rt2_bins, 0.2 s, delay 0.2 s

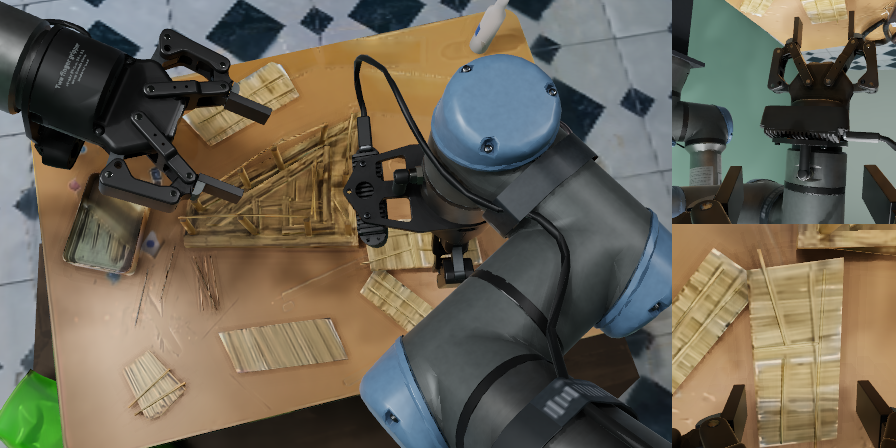R 511 -164 38, 1 -2 -100, 99 -12 1, 67. L 560 11 226, -43 -84 -33, 90 -43 -7, 69. Camera 344 -20 722, 28 -5 -96, -18 -98 0

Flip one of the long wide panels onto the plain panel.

0 128 128 126 129 128 128 122 128 128 128 128 128 128 53
